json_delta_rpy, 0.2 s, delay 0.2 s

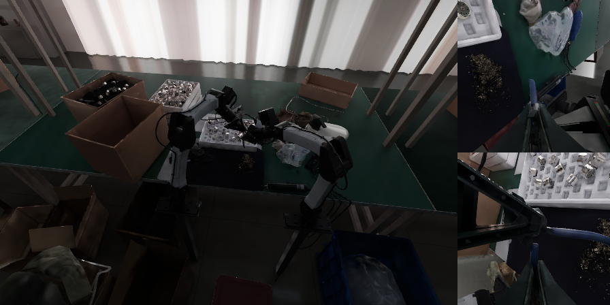R 301 19 210, 36 69 -63, 22 -71 -66, 7. L 348 31 225, 0 -68 -73, -14 -72 68, 9. Camera -490 0 918, 69 9 -72, 13 -99 0

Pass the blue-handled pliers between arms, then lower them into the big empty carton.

{"right": {"position": {"x": -0.4, "y": 1.0, "z": 1.1}, "rotation": {"roll": -0.2, "pitch": -0.7, "yaw": 0.8}, "grip": 0.40}, "left": {"position": {"x": 0.3, "y": 0.4, "z": 0.0}, "rotation": {"roll": 0.0, "pitch": 0.0, "yaw": 0.1}, "grip": 0.00}}
